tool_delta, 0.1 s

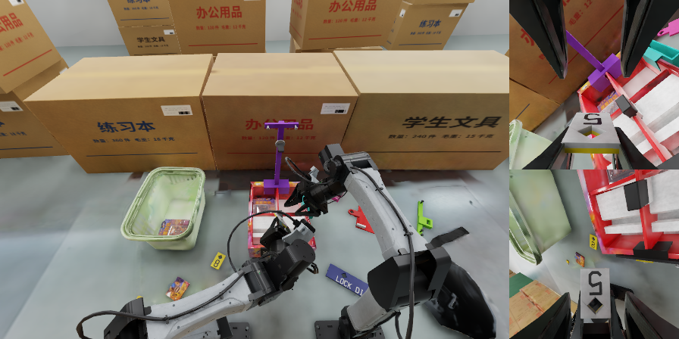R 107 565 363, -67 74 1, 71 65 -27, 45. L 66 592 323, 8 31 95, 71 65 -27, 33. Camera 822, -2 73 68, 100 2 0

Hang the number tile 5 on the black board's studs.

R496499495502497500501 L500500500500500500488
